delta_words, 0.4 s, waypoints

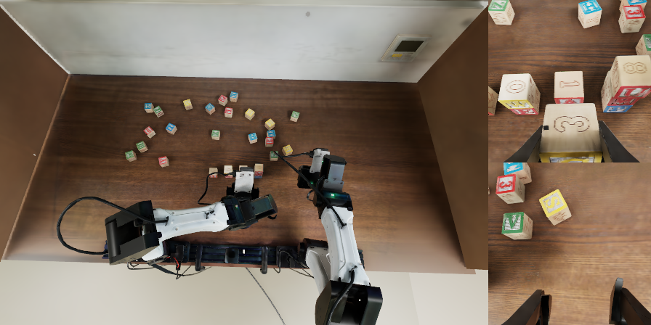R 214 815 285, -13 76 64, 98 17 -1, 43. L -6 821 244, 0 62 78, 100 1 -2, 30. Camera 933, 0 93 36, 100 0 0

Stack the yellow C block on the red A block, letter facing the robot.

R right 0 tipaway 0 open 1 L left 1 away 14 tipaway 6 tipright 1 close 11
